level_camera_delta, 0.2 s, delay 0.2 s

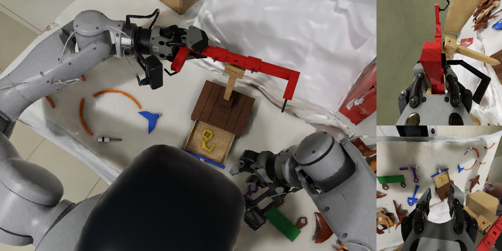R 120 961 120, -49 87 4, -67 -41 62, 42. L 32 891 385, 99 -2 -12, -3 93 -37, 24. Camera 1221, 0 97 23, 100 0 0

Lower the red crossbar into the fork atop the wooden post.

R500500500500500500501 L506507502504500499476
